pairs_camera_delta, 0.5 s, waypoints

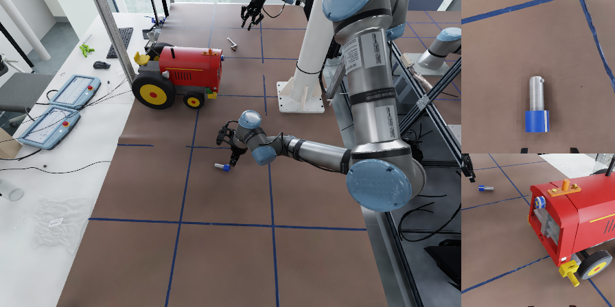R 87 -718 1333, -44 86 27, -85 -49 20, 38. L 14 32 1097, -18 50 85, 33 -78 53, 44. Camera 1009, 0 -56 -83

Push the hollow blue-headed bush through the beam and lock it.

R: position x=+10 y=-13 z=+11 rotation rx=-6.6 ry=+6.8 rz=+2.3 grip=-1 | L: position x=-4 y=+23 z=+13 rotation rx=-0.6 ry=+0.1 rz=-2.6 grip=+1
